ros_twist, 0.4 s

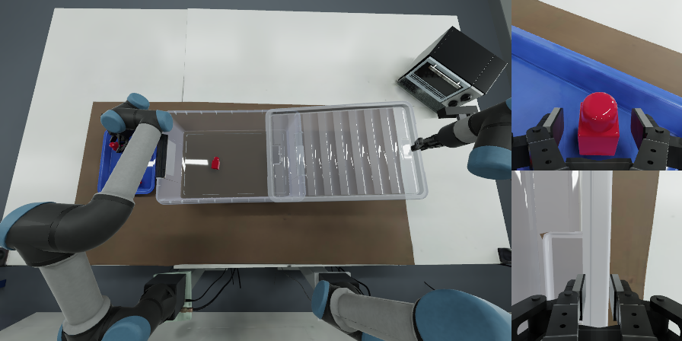R 633 -623 241, 0 -7 -100, 3 -100 7, 20. L 698 658 35, -46 68 -57, 83 55 0, 55. Camera 434 7 863, 17 -2 -99, 0 -100 2

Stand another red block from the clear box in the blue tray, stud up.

right_twist: {linear: {x: 0.000, y: 0.000, z: 0.000}, angular: {x: 0.00, y: 0.00, z: 0.00}}
right_gripper: {position: 0.000}
left_twist: {linear: {x: -0.001, y: 0.000, z: 0.045}, angular: {x: 0.00, y: 0.00, z: 0.00}}
left_gripper: {position: 0.055}
